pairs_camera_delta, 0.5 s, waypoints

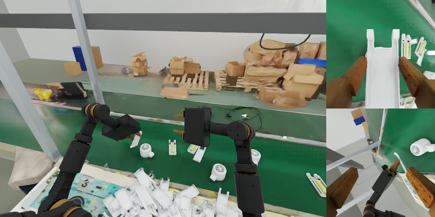R 57 65 674, -71 -3 70, -1 100 4, 56. L -137 139 769, 47 48 74, 86 -42 -28, 36. Base. Camera 654, -1 -84 -54

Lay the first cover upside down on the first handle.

R: position x=+0 y=+0 z=+0 rotation rx=+0.1 ry=+0.0 rz=+0.0 grip=+1 | L: position x=+66 y=-42 z=-23 rotation rx=-11.8 ry=+5.8 rz=-30.4 grip=-11 | base forward=+0 left=+0 turn_left=+0.0
